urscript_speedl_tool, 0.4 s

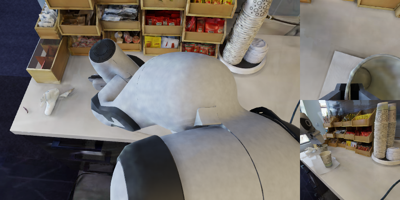R -84 675 433, 11 97 23, 99 -11 -2, 2. Camera 804, 0 87 49, 100 0 0

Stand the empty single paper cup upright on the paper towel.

speedl(in_tool([-0.025, -0.024, 0.020, -0.01, 0.00, 0.06]), a=5)
rq_move(244)
